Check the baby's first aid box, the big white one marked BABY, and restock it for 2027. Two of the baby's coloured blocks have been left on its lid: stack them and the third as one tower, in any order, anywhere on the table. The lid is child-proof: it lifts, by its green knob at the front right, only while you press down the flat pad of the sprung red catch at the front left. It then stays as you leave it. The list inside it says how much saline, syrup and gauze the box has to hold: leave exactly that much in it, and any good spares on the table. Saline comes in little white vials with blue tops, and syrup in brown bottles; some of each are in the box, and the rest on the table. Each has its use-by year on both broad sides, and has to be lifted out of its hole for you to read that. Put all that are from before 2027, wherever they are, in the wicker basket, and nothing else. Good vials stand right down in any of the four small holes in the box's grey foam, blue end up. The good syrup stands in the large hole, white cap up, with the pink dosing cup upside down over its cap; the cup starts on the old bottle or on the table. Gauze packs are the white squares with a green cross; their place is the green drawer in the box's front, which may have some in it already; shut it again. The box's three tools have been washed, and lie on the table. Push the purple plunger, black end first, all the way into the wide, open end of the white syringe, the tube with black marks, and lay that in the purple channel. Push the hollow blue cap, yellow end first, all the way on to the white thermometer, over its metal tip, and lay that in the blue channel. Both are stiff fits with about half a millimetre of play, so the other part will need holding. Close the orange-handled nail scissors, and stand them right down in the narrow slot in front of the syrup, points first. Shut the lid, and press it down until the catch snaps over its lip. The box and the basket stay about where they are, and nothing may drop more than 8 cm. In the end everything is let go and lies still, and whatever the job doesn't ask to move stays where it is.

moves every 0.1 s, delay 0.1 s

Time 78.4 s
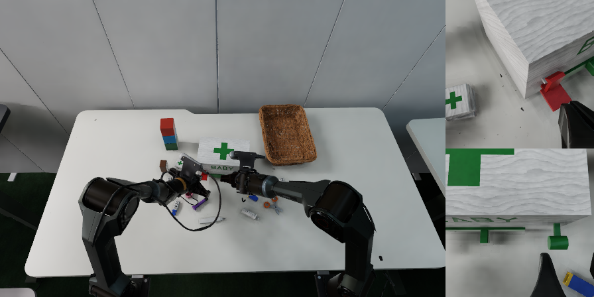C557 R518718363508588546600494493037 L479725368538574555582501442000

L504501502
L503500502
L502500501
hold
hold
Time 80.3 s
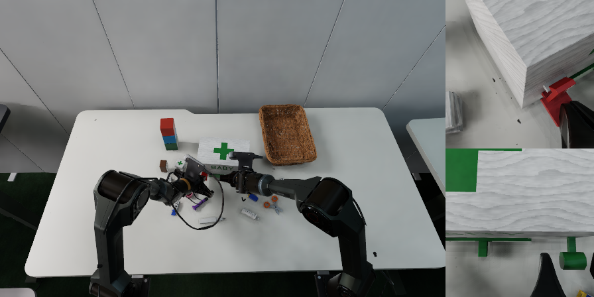C557 R517724367507588547600495494037 L482732371539573556581501442000

R501504503 L495515494497499503500
R501503502 L494514494497499503500
R501502502 L494513493497500503500
L494514493496500503500
L494513493496500503500
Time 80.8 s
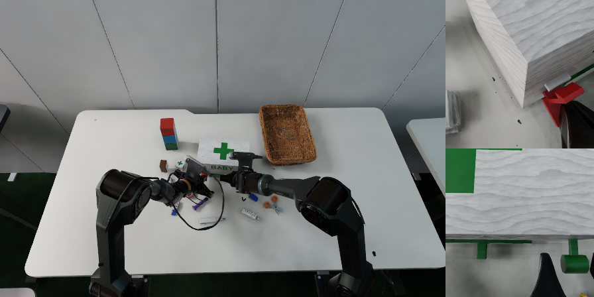C557 R517725367507588547600495494037 L482733371539573556582501442000

L494513493496500503500
L493512493496500503500
L493512493496500503500
L493512493496500503500
L493512493496500503500
R500500500500500500472 L494510494497499503500
R500500500500500500472 L495508494497499502500
R500500500500500500486 L495508494497500502500
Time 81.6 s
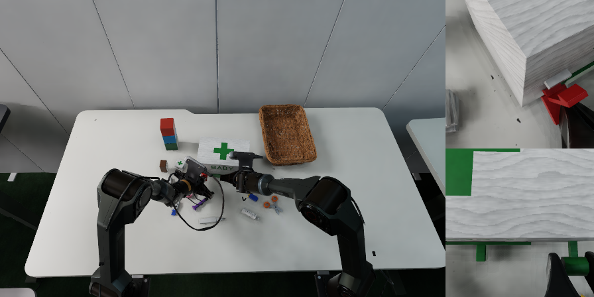C557 R517725367507588547600495494018 L482734371539574555581501442000

R500500500500500500492 L494508495497499502500
R500500500500500500492 L495508494497499502500
R500500500500500500492 L495508494497499502500
L495508494497499502500
L495508495497499502500
L495508495497499502500
L494508494497499502500
L494508495497499502500
L494508495497499502500
L495508494497499502500
L495508494497499502500
R499497500 L495508494497499502500
R499494500 L494508495497499502500
R499484501502499500490 L495508495497499502500
R499475503503499500490 L494508494497499501500
R500463508505500500490 L495508494497499501500
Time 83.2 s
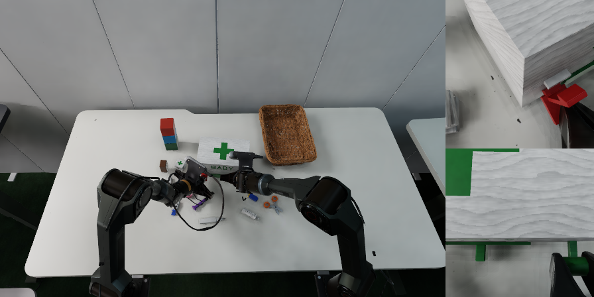C557 R517724368507588547600495494018 L482734371539574555581501441000

R502454513506500500490 L495508495497499502500
R502449519507500500490 L495508494497499502500
R503448523508500500490 L495508494497499502500
R503450529508500500490 L495508494497499501500
R504454532508500500490 L495507495497499501500
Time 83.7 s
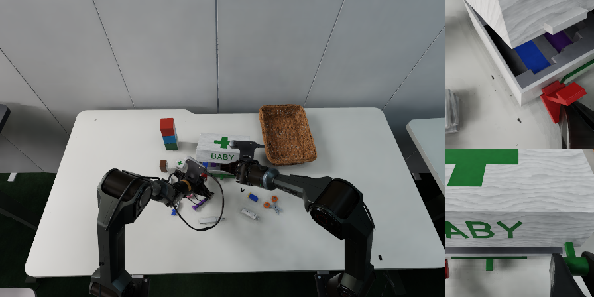C557 R518708373508584553600495493018 L482734371539574555581501442000

R505459535507500499490 L495507495497499501500
R506465536506500499490 L496506494497499502500
R506471538506500500490 L497506494497499502500
R506476538506500500490 L497506495497500502500
R506481541506500500490 L496506496
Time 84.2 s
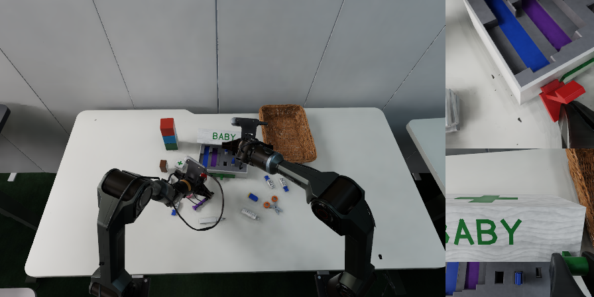C557 R519695389508579561600495493018 L482734371539574555581501442000

R506484542505500499490 L496506496
R506489542505500499490 L497505495
R505494537504500500490 L497505495
R505497528503500500490 L496506495
R504499523503500500490 L496506496
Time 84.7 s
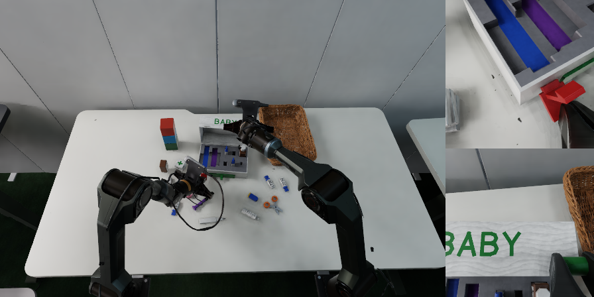C557 R520692405509574566600495493018 L482734371539574555581501442000

R504500520 L497505496
R503500518502500500490 L497506495
R503500515 L497506495
R503500512502500500490 L497505496
R503499509 L496505495
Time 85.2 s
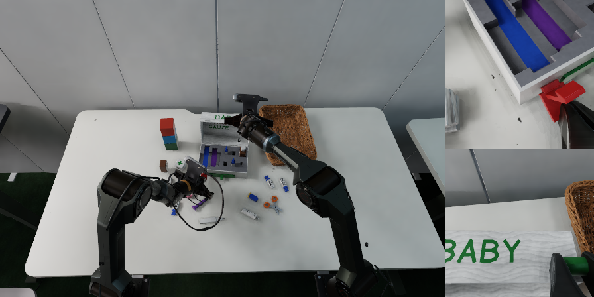C557 R521693411509573568600495492018 L482734371539574555581501442000

R503500509 L496506495
R503500510 L497505496
R503500511502500500490 L497505495
R503499508 L497506495
R502499505 L496505496
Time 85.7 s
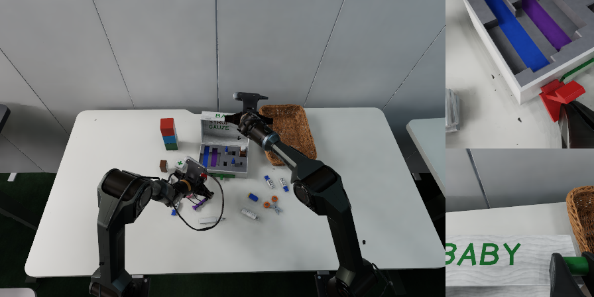C557 R521694414509572569600495492018 L482734371539574555581501442000

R502498503 L496506496
R502498502 L496506495
R502498502 L497505495
R502498502 L497505495
R502498502 L497506495
R502498502 L497506495
R502498502 L496505496
R502498502 L496505496
R502498502 L497506495
R502498501 L497506495
R502498501 L497505495
R502499501 L496505496
R502499501 L496506496
R501499501 L497506495
R501499500 L497505495
L497505495
L496506496
L496506496
L496506496
L497505495
R501499500500500500529 L497505495
